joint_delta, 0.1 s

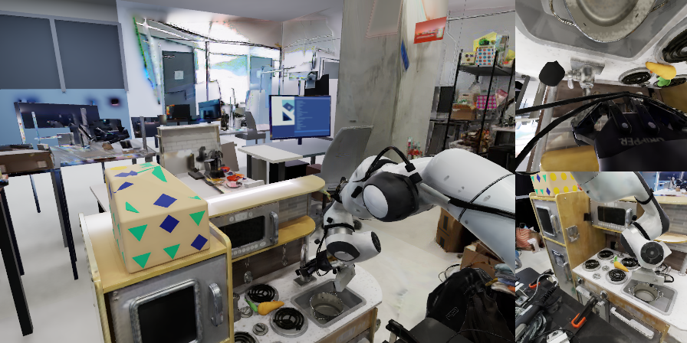R joints -4 65 -12 -82 119 146 -134, 766 -133 172, 72 27 -64, -34 94 1, 33. Camera -21 553 864, 82 -51 -27, -53 -85 0

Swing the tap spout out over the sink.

R517467506470591553465499
